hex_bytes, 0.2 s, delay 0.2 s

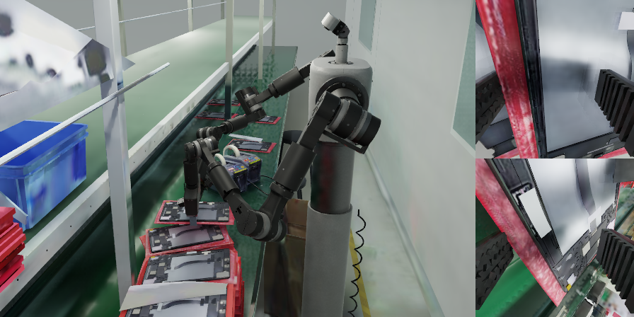R -170 772 1680, -28 72 -63, -27 -69 -66, 63. L -157 780 1530, 0 97 26, 1 -26 97, 65. Camera 930, 0 34 94, 100 0 0

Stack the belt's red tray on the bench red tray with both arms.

80E87086E7A580580240B8117707DC81880B7D33FA
